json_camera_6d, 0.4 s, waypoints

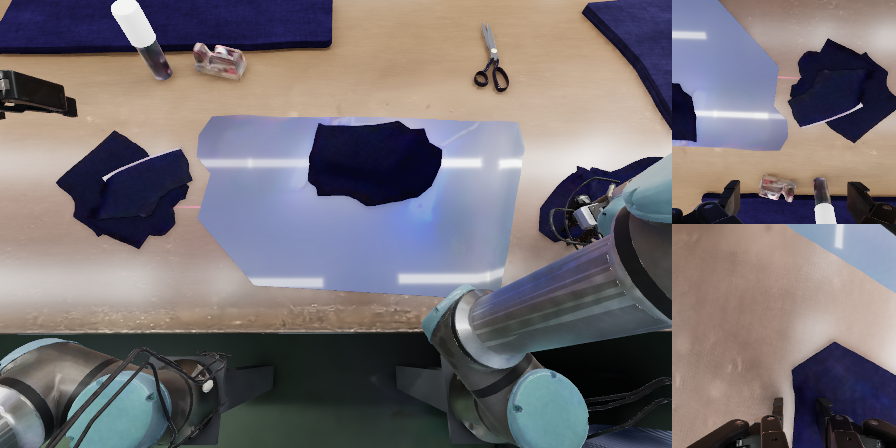R 563 27 790, 0 38 93, -23 -90 37, 30. L -378 -146 418, 1 -14 99, -100 3 1, 87. Camera 756, 0 -38 -93
{"right": {"position": [0.563, 0.027, 0.790], "rotation": [-0.972, 0.216, -0.089, -0.234, -0.901, 0.367], "gripper": 0.030}, "left": {"position": [-0.378, -0.146, 0.418], "rotation": [0.031, 0.990, 0.136, -0.999, 0.030, 0.011], "gripper": 0.087}}

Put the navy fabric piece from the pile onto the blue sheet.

{"right": {"position": [0.563, 0.028, 0.792], "rotation": [-0.973, 0.212, -0.091, -0.231, -0.901, 0.367], "gripper": 0.030}, "left": {"position": [-0.378, -0.146, 0.418], "rotation": [0.031, 0.990, 0.136, -0.999, 0.030, 0.011], "gripper": 0.087}}
